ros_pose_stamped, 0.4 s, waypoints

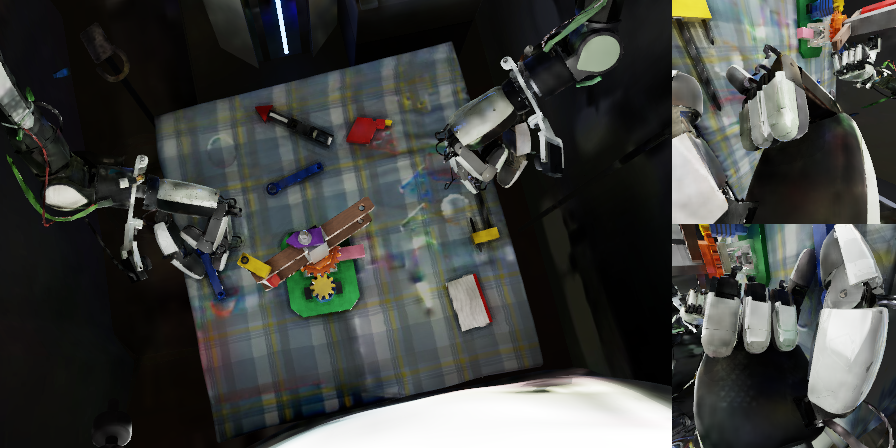R 472 -203 10, 50 5 -86, 7 -100 -2, 10, tips 40 91 69, 40 55 75, 22 77 8, 37 76 -6, 51 75 -20. L 450 229 58, 26 1 -96, 2 -100 0, 25, tips 45 -95 68, 42 -42 69, 27 -70 9, 41 -69 -5, 55 -66 -17. Camera 666 -52 1104, -19 5 -98, 23 97 0
right_pose: {position: {x: 0.4722, y: -0.2026, z: 0.0105}, orientation: {x: -0.965, y: -0.029, z: -0.259, w: 0.020}}
right_gripper: {position: 0.0098}
right_thumb: {thumb_x: 0.0396, thumb_y: 0.0913, thumb_z: 0.0690}
right_index: {index_x: 0.0403, index_y: 0.0550, index_z: 0.0748}
right_middle: {middle_x: 0.0218, middle_y: 0.0774, middle_z: 0.0075}
right_ring: {ring_x: 0.0374, ring_y: 0.0759, ring_z: -0.0055}
right_little: {little_x: 0.0512, little_y: 0.0750, little_z: -0.0196}
left_pose: {position: {x: 0.4500, y: 0.2286, z: 0.0579}, orientation: {x: -0.991, y: -0.009, z: -0.133, w: 0.003}}
left_gripper: {position: 0.0253}
left_thumb: {thumb_x: 0.0446, thumb_y: -0.0950, thumb_z: 0.0677}
left_index: {index_x: 0.0423, index_y: -0.0424, index_z: 0.0689}
left_middle: {middle_x: 0.0266, middle_y: -0.0701, middle_z: 0.0086}
left_ring: {ring_x: 0.0411, ring_y: -0.0686, ring_z: -0.0049}
left_little: {little_x: 0.0550, little_y: -0.0662, little_z: -0.0174}

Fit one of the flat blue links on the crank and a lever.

right_pose: {position: {x: 0.4676, y: -0.2038, z: 0.0481}, orientation: {x: -0.965, y: -0.032, z: -0.261, w: 0.019}}
right_gripper: {position: 0.0000}
right_index: {index_x: 0.0404, index_y: 0.0547, index_z: 0.0749}
left_pose: {position: {x: 0.4502, y: 0.2286, z: 0.0580}, orientation: {x: -0.991, y: -0.010, z: -0.133, w: 0.002}}
left_gripper: {position: 0.0314}
left_thumb: {thumb_x: 0.0446, thumb_y: -0.0943, thumb_z: 0.0676}
left_index: {index_x: 0.0423, index_y: -0.0432, index_z: 0.0686}
